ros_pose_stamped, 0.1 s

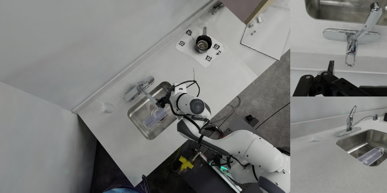R 623 79 264, 50 3 -86, -5 100 0, 88. Camera 499 327 1437, 15 -14 -98, -69 -72 0
pose: {position: {x: 0.6229, y: 0.0792, z: 0.2637}, orientation: {x: -0.024, y: 0.965, z: 0.008, w: 0.260}}
gripper: {position: 0.0878}

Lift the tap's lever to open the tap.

pose: {position: {x: 0.6142, y: 0.0739, z: 0.2571}, orientation: {x: -0.022, y: 0.966, z: 0.003, w: 0.256}}
gripper: {position: 0.0880}
